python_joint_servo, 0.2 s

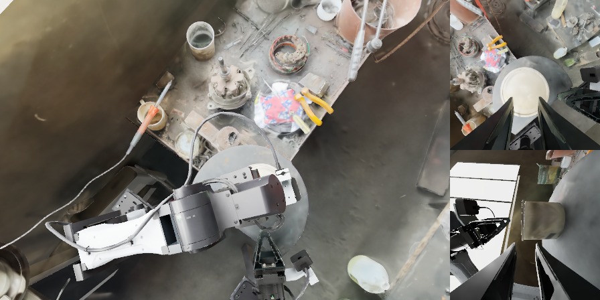R joints 43 21 14 13 0 85, 195 -49 279, 73 68 10, 13 0 -99, 32. L joints -37 93 121 -89 0 0, 268 28 356, 39 -30 -87, -60 -80 0, 39. Camera 240 96 982, 8 6 -99, 59 -81 0
right.servo_j([0.752, 0.365, 0.238, 0.225, 0.003, 1.487])
right.gripper.move(0.032)
left.servo_j([-0.643, 1.619, 2.119, -1.561, 0.000, -0.007])
left.gripper.move(0.039)

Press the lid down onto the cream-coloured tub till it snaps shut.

right.servo_j([0.750, 0.365, 0.238, 0.225, 0.003, 1.487])
left.servo_j([-0.657, 1.665, 2.210, -1.603, -0.014, -0.015])
left.gripper.move(0.040)
